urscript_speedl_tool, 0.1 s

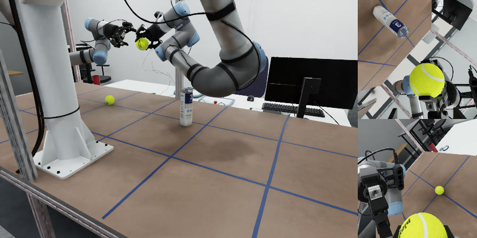R -203 74 1242, -71 54 46, 70 62 36, 68. L -246 39 1224, 85 21 -48, 46 -73 51, 87. Camera 520, 0 38 93, 100 -1 0

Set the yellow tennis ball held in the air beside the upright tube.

speedl(in_tool([-0.010, 0.177, 0.136, -0.40, -0.19, -0.02]), a=5) # right
rq_move(172) # right
speedl(in_tool([-0.002, -0.001, 0.004, 0.00, 0.00, 0.00]), a=5) # left
rq_move(1) # left
